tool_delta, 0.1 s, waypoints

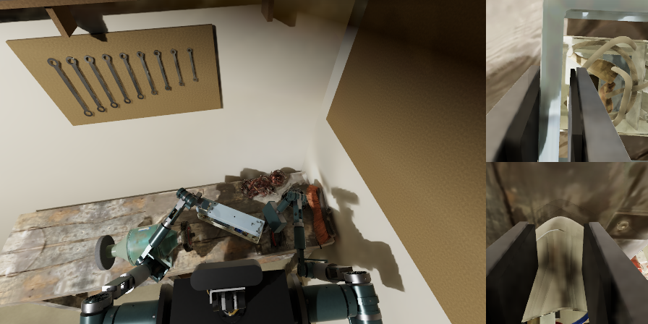R 107 1243 503, -45 85 -27, 36 -10 -93, 21. L -260 1154 615, 12 95 30, 92 1 -39, 9. Camera 1307, -1 78 62, 100 1 0

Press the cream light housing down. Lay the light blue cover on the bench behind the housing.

R515521475499508520546 L514500478498502500491
